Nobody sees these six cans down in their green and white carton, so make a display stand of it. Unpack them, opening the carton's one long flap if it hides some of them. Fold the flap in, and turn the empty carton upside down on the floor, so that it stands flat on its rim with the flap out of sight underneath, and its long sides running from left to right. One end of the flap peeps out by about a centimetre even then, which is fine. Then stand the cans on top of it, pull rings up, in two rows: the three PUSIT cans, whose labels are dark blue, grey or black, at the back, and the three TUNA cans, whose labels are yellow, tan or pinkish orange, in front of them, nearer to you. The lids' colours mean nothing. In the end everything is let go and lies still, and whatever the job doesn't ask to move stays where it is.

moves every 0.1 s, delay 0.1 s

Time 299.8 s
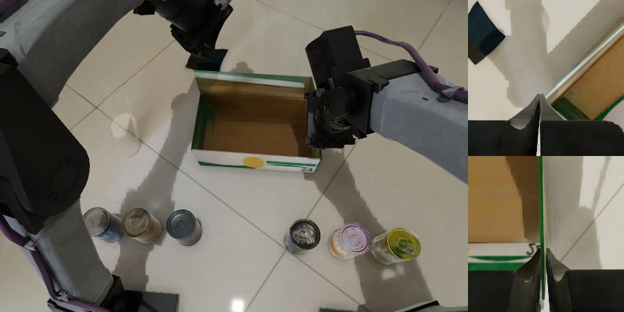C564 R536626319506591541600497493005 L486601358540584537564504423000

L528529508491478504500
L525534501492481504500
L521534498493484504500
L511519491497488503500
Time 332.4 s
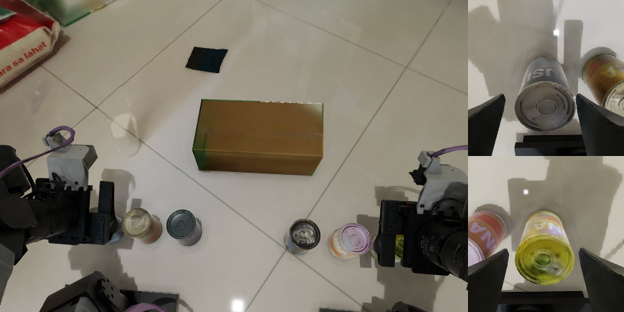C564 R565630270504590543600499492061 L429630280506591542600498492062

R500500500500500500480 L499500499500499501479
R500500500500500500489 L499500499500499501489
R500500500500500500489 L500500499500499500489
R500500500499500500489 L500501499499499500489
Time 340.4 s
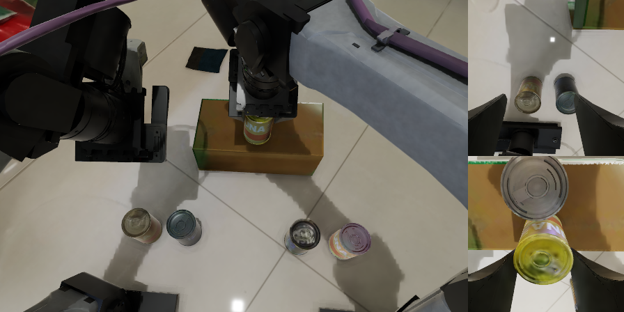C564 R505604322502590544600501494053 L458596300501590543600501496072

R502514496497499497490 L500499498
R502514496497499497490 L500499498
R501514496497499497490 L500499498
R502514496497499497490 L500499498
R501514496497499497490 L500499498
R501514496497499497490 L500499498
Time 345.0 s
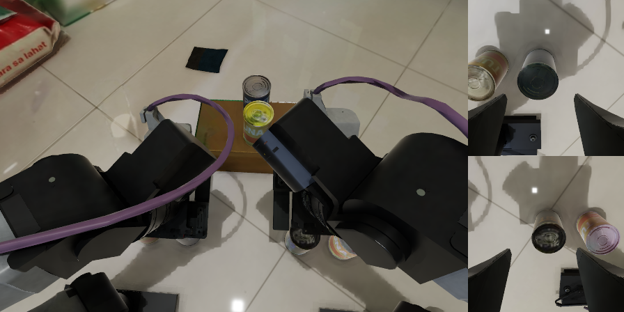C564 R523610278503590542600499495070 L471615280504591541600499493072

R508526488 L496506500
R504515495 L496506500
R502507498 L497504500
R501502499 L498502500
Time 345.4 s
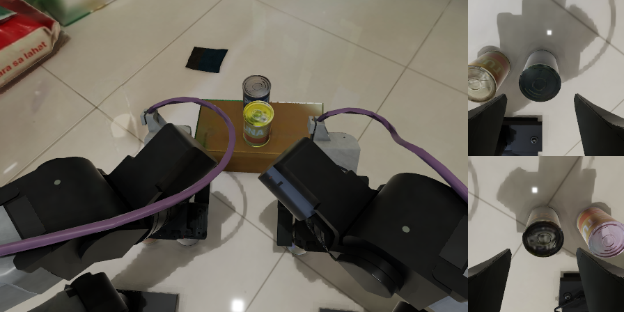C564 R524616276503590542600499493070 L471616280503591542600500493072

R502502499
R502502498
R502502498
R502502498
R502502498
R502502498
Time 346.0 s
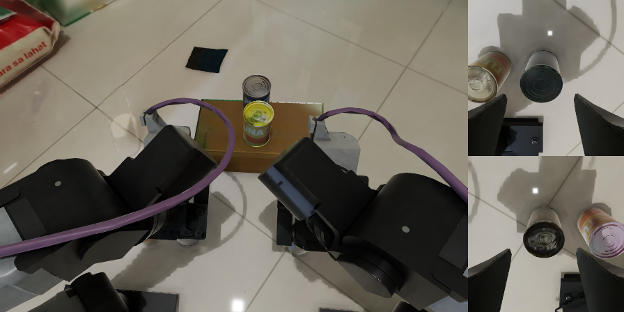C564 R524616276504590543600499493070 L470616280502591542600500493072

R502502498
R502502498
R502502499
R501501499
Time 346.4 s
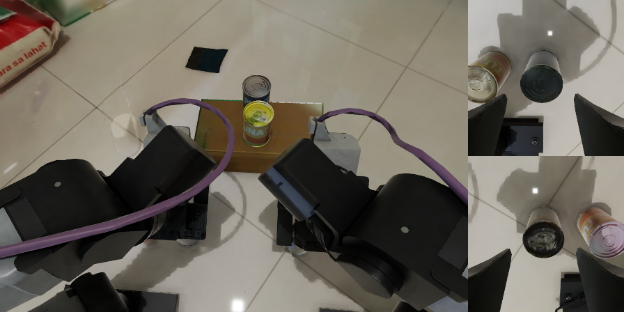C564 R525616276504590542600499493070 L470616280502591542600501493072

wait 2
R499513496500500500506 L500512498
R498525493500500500506 L499525496
R499533493 L498531495
R500532497 L497530497
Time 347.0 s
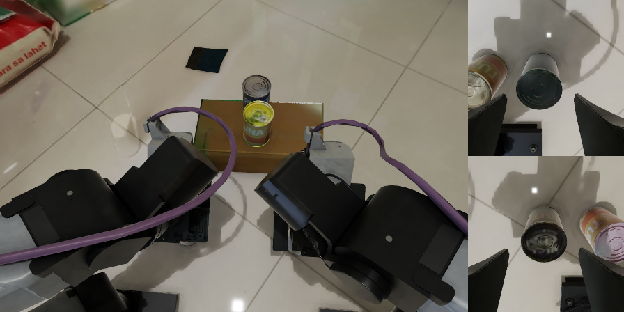C564 R524623274504591542600499493076 L470623279503590543600500493072

R502528498499501499500 L496525497498500502500
R505526496497501497500 L494524496497500503500
R502514498499500498500 L497513498498500502500
R499503502501500500500 L500503500499500501500
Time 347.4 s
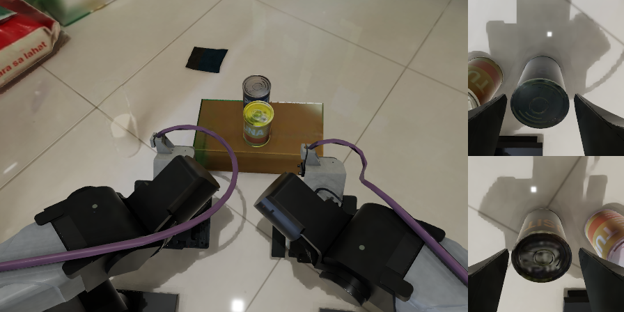C564 R525632273506591541600497493076 L470630278502591542600501493072

R497497504 L501499502
R497497503 L501498502
R497497503 L501498502
R497497503 L501499502
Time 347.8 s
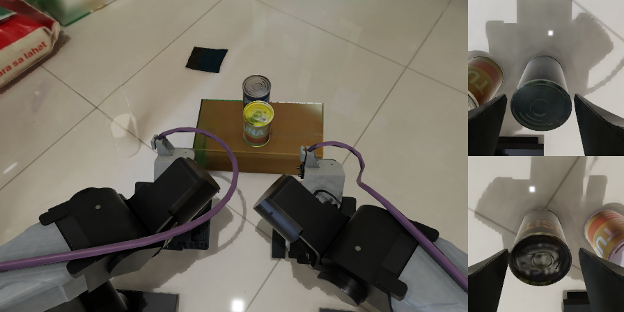C564 R525631273505591542600497493076 L470630278502591542600501493072

R497497503 L501499502
R497497503 L501499502
R497497503 L501499502
R497498503 L501499502
R497498502 L501498502
R498498502 L502498501
R498498502 L502497501
R499498502 L502497502
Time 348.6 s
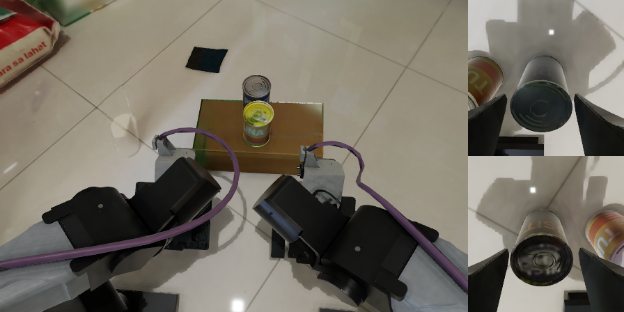C564 R525631273505591542600498493076 L470631278502591542600501493072

R499498502 L502497502
R499498502 L502497502
R499498502 L502497502
R499498502 L502497502
R499498502 L502497501
R498498502 L502497501
R499498501 L502497502
R499498501500500501465 L502497502501500499468
R499498501500500501465 L502497501501500499468
R498498501500500501479 L502497501501500499481
R498498501500500501489 L501497501501500499489
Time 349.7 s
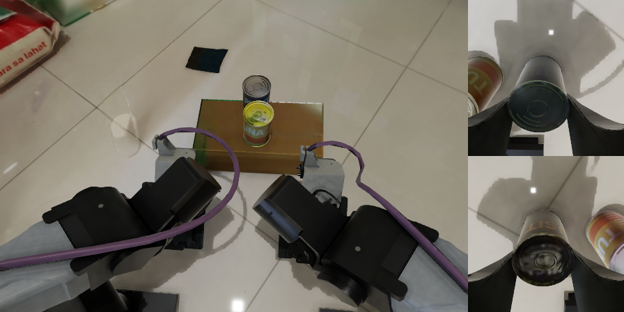C564 R525631273505591542600498493053 L470631278502591542600501493052

R499498501500500500489 L501497502501500499489
R499498501500500500489 L501497502500500499489
R498498501 L501497501
R499498501 L502497501
R498474502 L503473502
R497450503 L504450503
R492430510502500503490 L509430509503500497490
R487422515505500506490 L513424514504500495490
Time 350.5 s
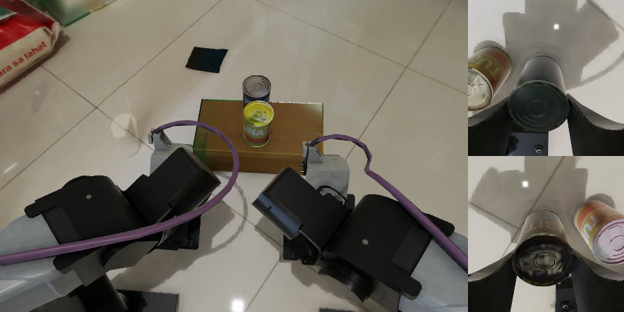C564 R525620273508592539600494493053 L469619278500592540600503493052

R491429525504500505490 L513432524503500496490
R495438535502500503490 L514440536502500497490
R498460551 L515460550
R500477559499496500490 L516476557500503499490
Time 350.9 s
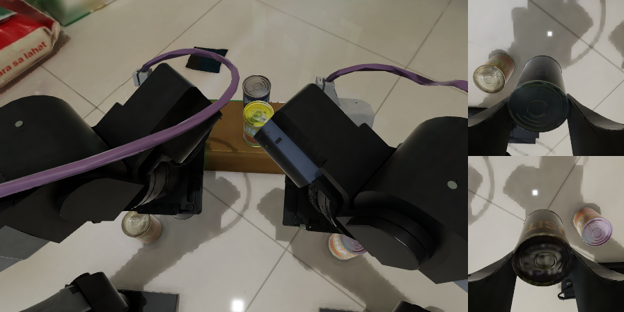C564 R523599284506590543599499488053 L474599289501591542600501496052

R502491564498494500490 L517489562500504500490
R501495566499493501490 L519493564500505499490
R500496567499493501490 L519493565500505499490
R500496568499493502490 L519493566500504498490
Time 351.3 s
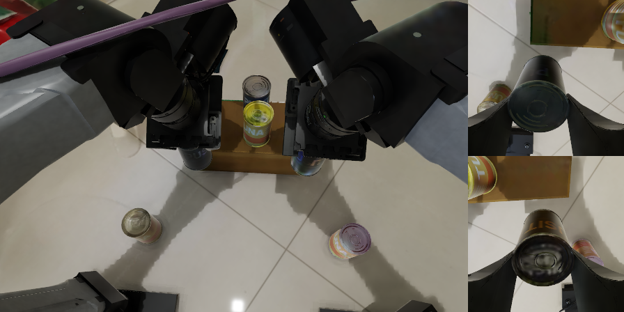C564 R525598307508590542599497488053 L479598311500591541600502496052

R499498569500494502490 L519496566501504498490
R499500569500494502490 L519498566502503498490
R498510552500495502490 L514508549502503498490
R498519537500495502490 L509516534501503498490
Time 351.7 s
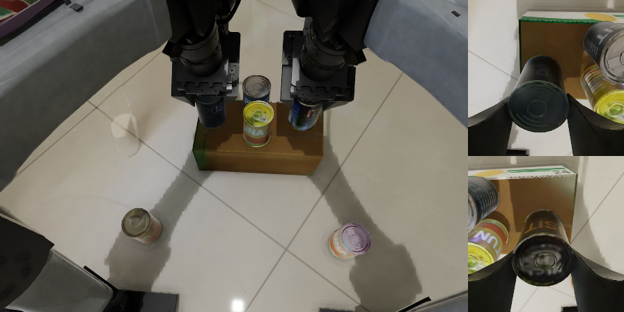C564 R526600329507591542599497490053 L486601332500591542600502496052

R498520517499496502490 L503516516500503498490
R498516510500497503490 L502513510
R499519501498498502490 L499516502498502499490
R501527495494498501490 L497523497495501501490
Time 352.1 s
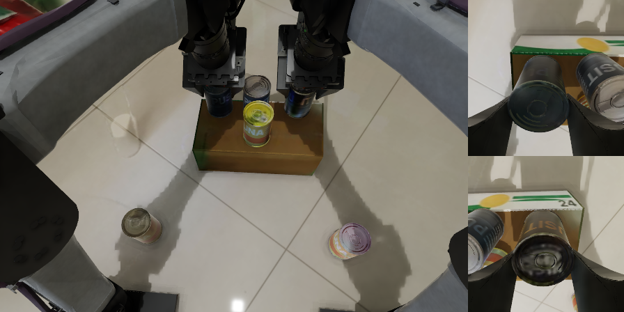C564 R525605335505589544600498492053 L487605337502590543600501494052

R501518495495498501490 L497515497497501500490
R500507499498498502490 L498505500
R500504499 L498505499
R500504498 L498505499
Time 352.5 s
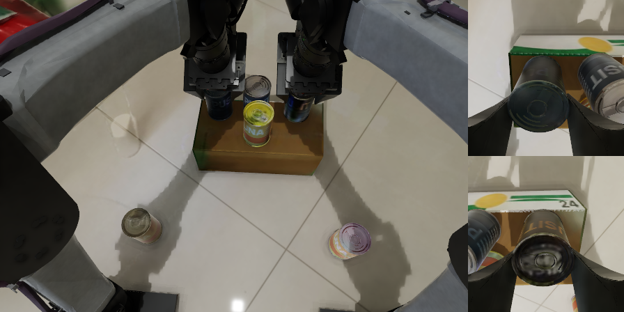C564 R525607334505590543600498493053 L487607337502590543600501494052

R500504498 L498505499
R500504498 L498505499
R500504498 L498505499
R500504498 L498505499
R500504498 L498505499
R500504498 L498505499
R500504498 L498505500
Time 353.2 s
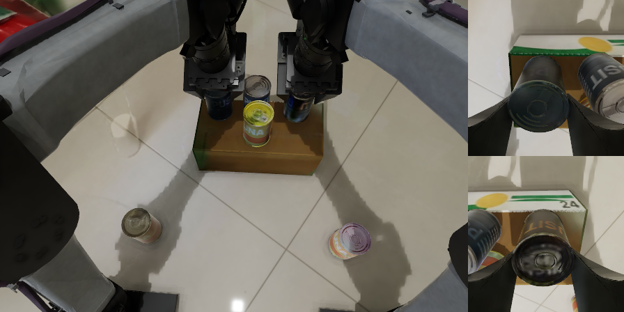C564 R525607334504590543600499493053 L487607337502591542600501494052

R500504498 L498505499
R500504498 L498505499
R500503498 L498505499
R500503498 L498505499
R501503498499500500519 L498505499499500500519
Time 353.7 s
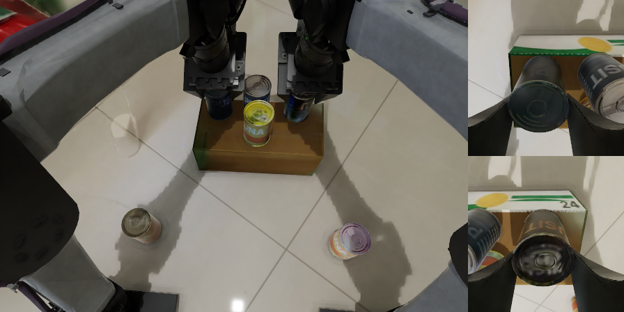C564 R526608334504590543600499494053 L487607337502590543600500494052

R501503498499500500519 L498505499499500500519
R501502498499501499514 L498505498499500500514
L498503498
L498502498
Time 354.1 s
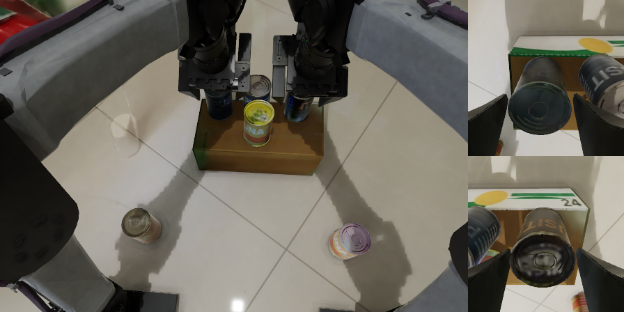C564 R525609334503591541600500494070 L487608337502590543600500494070

L499502498
R500476502 L499478499
R499453503 L500455500
R501441498504500500500 L495444494
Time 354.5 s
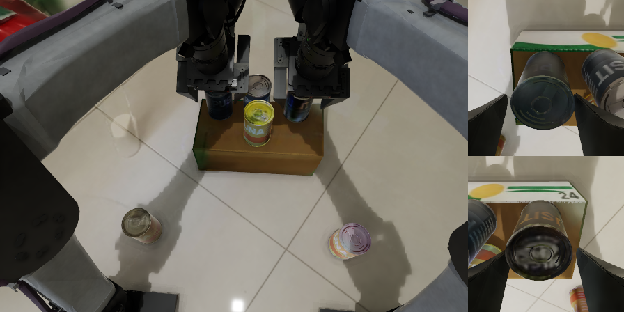C564 R526604331505593536600497494070 L486603335500592538600502494070

R503444489507500501500 L490448486504501497500
R511466465504500501500 L476469464
R516473452506500501500 L469475452504501497500
R519487441505500501500 L464488443504501497500
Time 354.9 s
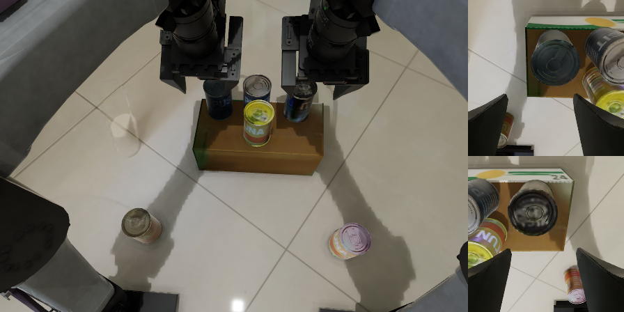C564 R529594322504592538600498494070 L480594327501592539600502494070

R519499440504501500500 L464500442503501498500
R518513442 L466513444
R518520444 L467521446
R518523445 L467523447
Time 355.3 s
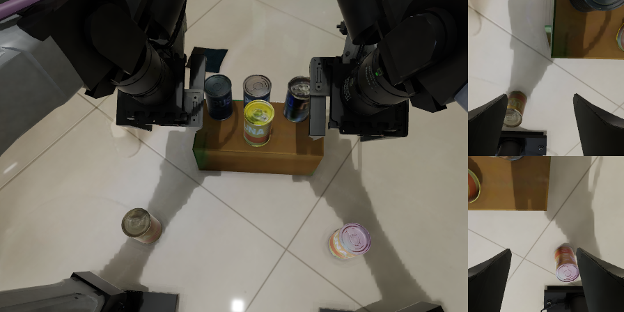C564 R536597301503592540600499494070 L467597308501591541600501495070

R517523446 L467523447
R516523447 L469523448
R516524447 L469524448501503499500
R514526459 L475527457501503499500
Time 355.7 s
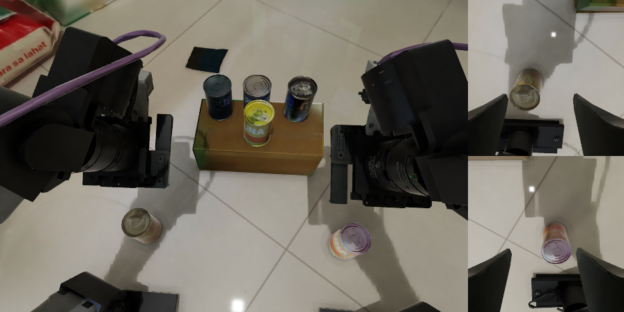C564 R542606282503591541600500494070 L456605290501591542600501495070

R511528469 L481530465500503499500
R507527481 L490529477499503499500
R504523490 L495526487499503499500
R502511498 L500514495
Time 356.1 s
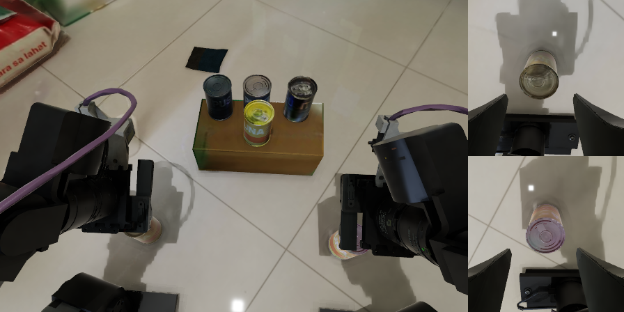C564 R545615273503591541600500494070 L450615281502590543600500495070

R501503501 L501506497
R500498503 L502500499
R500498502
R500497502
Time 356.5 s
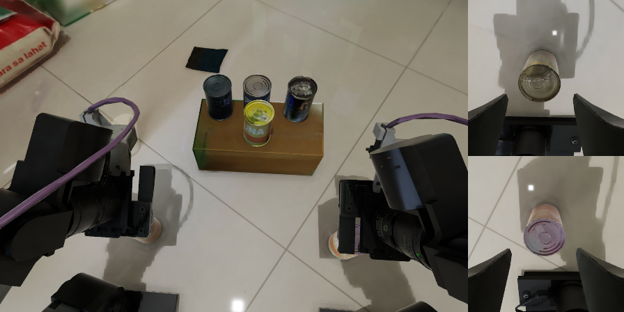C564 R545617273503591541600500493070 L450616281502591542600500494070

R500498502
R500498502
R500498502
R501498502
R501498502
R501498502
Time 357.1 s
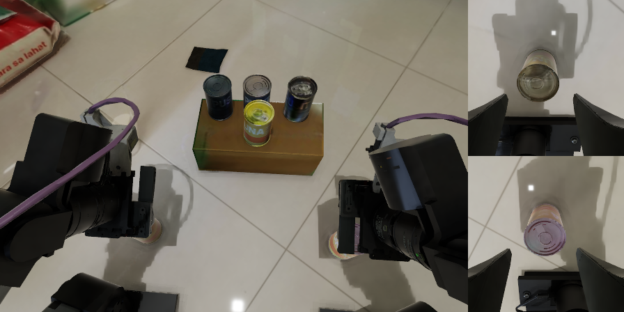C564 R545617273503591541600500493070 L451616280503591542600500493070

R501498502
R501498502
R500498502
R500498502
hold
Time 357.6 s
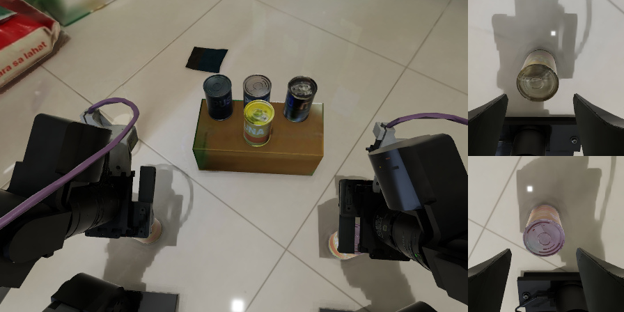C564 R545616273504591542600499493070 L451616280504591542600500493070

R500498501
R499511499501501501506 L497514498500500500506
R498524496501501501506 L495526497500500500506
R500533493 L495532497
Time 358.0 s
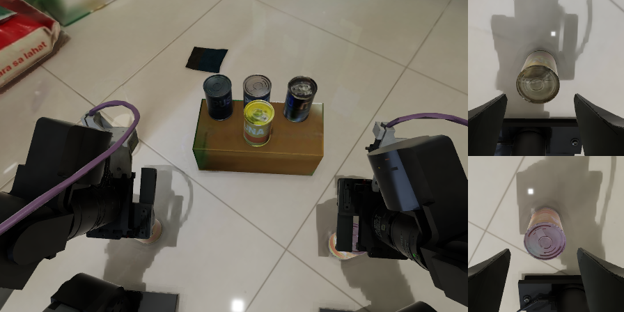C564 R545619274503590543600500493075 L450620280503590543600500493075

R501533494 L498530498
R501527496 L499524498
R502523494 L499520498
R501513496 L500510500
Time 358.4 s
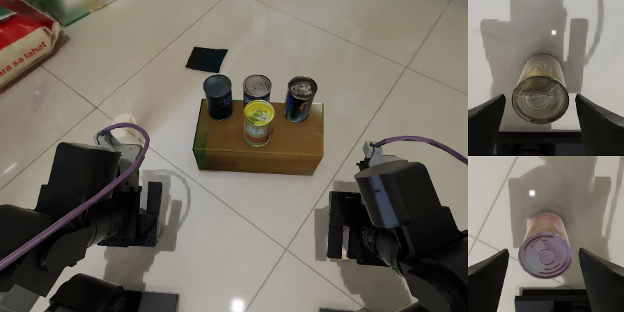C564 R545629272503590544600500492076 L449630279503591542600500493075

R500504499 L501502502
L501498503
L501498503
L501497504
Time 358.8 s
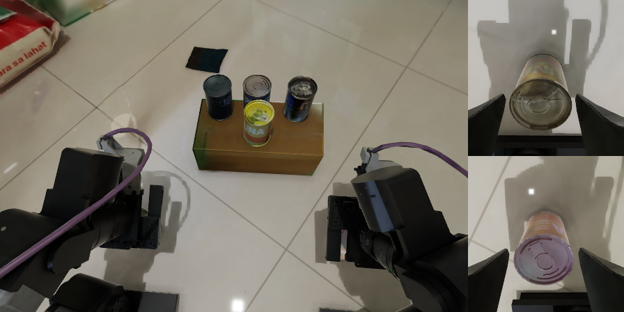C564 R545630272504590543600500492076 L449631279503591542600500493075

L501497504
L501497503
L501497503
L501497504
L501498503
L501497503
L501497503
L501497503
L501498503
L501498503
R499499501500500500465 L501498503501500500465
R500499501500500500465 L501498503501500500465
R500499501500500500479 L501497503501500500479
R499498501501500500488 L501497503501500500489
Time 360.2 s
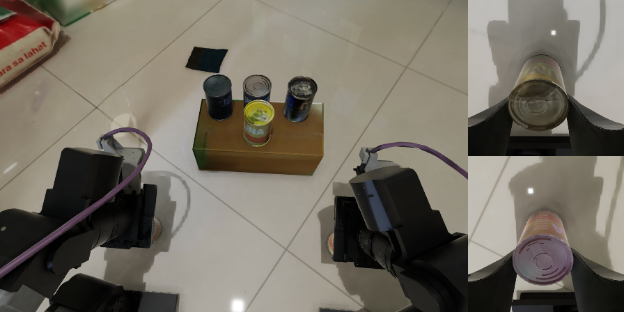C564 R545630272504590543600499492053 L449631279504591542600499492052

R500498501501500500488 L501497503501500500489
R500499501500500500489 L500497503501500500489
R500499501 L500497503
L500497503
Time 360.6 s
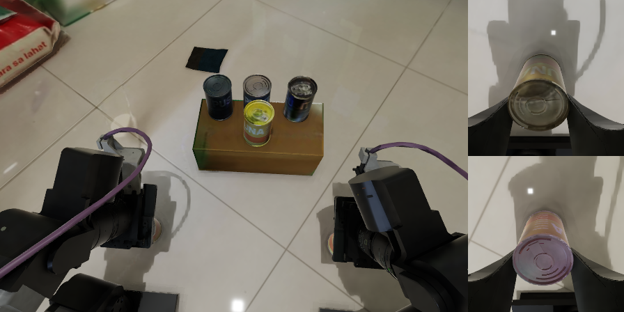C564 R545630272504590543600499492053 L449631279504591542600499492052

R499474503 L501475504
R499450504 L501452505
R496429511503500502490 L503430513504499500490
R494422516506500503490 L505421520507499499490
R490431526504500502490 L513428525506499499490
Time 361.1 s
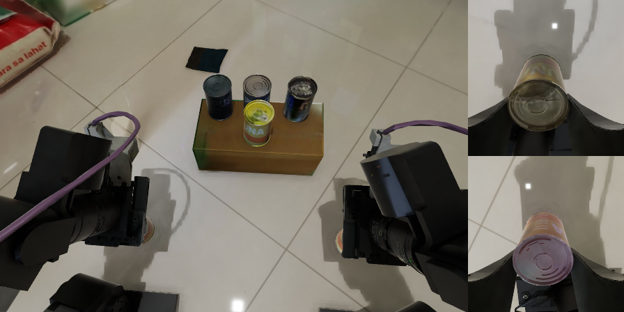C564 R545612273505591541600498492053 L449614279503592539600500492052

R486440535503500501490 L520435530505499499490
R480461550 L531453541504498499490
R477477556 L537468547504496500490
R475490561500499500490 L542482551503495500490
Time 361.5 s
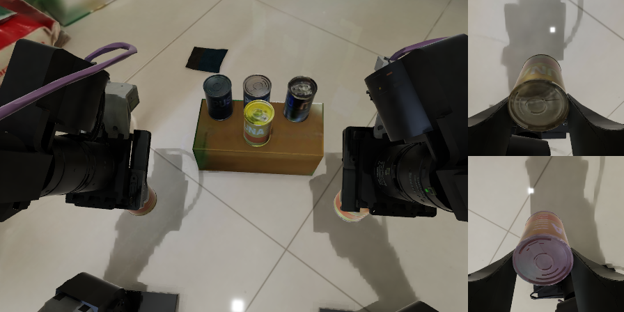C564 R538598288505591540600498492053 L458600289504592538599500489052

R474492563 L544487554504494500490
R473494564503499501490 L545488555505494499490
R473496564503499501490 L545490555505495499490
R479506550 L544493554505495499490
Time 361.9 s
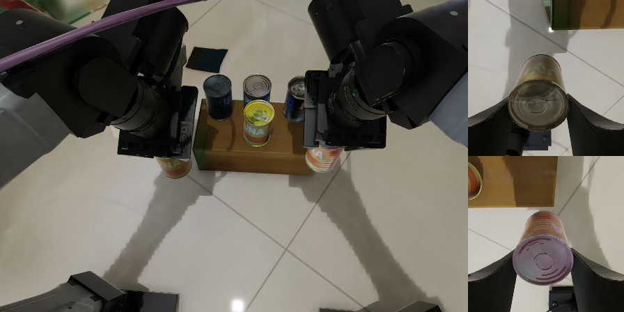C564 R529599310505592540600498492053 L473599306503593537600500490052

R485516536 L544496553505495499490
R494517517 L533505540505496500490
R498514508 L523513529505496499490
R501518499498499499490 L511512516505497500490
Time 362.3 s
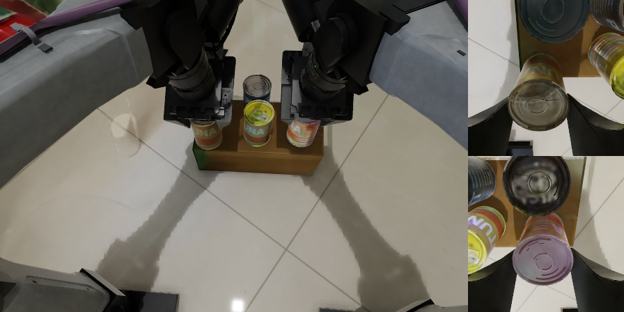C564 R525603320504590544600500492053 L484603319504592538600500492052

R504525493495499498490 L506511510504497501490
R504518494496499499490 L501517501500498503490
R503507497498499500490 L500521500499498503490
R502503497 L501512501
